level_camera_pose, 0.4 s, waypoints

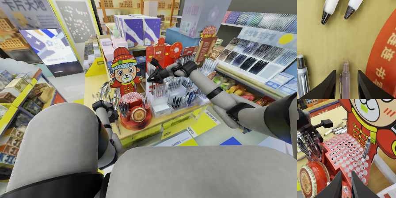R 8 343 517, -84 53 11, 13 0 99, 11. L -252 656 412, 10 97 22, 88 -19 44, 25. Base. Camera 676, 1 71 71, 100 -2 0
R502586379416553511513500599011 L437664353510597522588481544025 B500500500

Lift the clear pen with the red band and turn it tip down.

R502586379416553511513500599010 L437665353510597521588481544026
